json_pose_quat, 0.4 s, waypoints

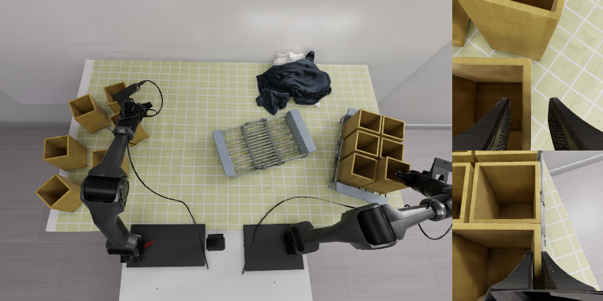R 189 -667 190, 54 -19 -82, -36 -93 -2, 6. L 475 304 130, 42 28 -87, 56 -83 0, 29. Camera 3 0 982, 35 -5 -94, -4 -100 4
{"right": {"position": [0.189, -0.667, 0.190], "rotation": [0.044, 0.937, -0.176, 0.299], "gripper": 0.006}, "left": {"position": [0.475, 0.304, 0.130], "rotation": [0.074, -0.924, -0.282, -0.249], "gripper": 0.029}}

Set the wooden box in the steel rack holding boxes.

{"right": {"position": [0.190, -0.664, 0.164], "rotation": [0.049, 0.938, -0.167, 0.299], "gripper": 0.000}, "left": {"position": [0.474, 0.306, 0.123], "rotation": [0.075, -0.925, -0.281, -0.246], "gripper": 0.030}}
